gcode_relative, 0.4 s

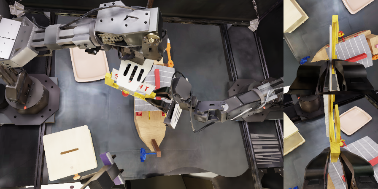R -60 55 250, 35 79 -51, 92 -40 1, 12. L -45 117 361, 2 1 -100, 92 -39 1, 3. Camera -255 197 861, 31 -18 -93, -4 -98 18

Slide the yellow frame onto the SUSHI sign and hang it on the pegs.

T1 G91 G1 X0.9 Y-0.7 Z-1.3 A-0.3 B-0.2 C0.3 S0.0
T2 G91 G1 X3.1 Y-2.2 Z-3.6 A-0.2 B0.0 C0.0 S0.0
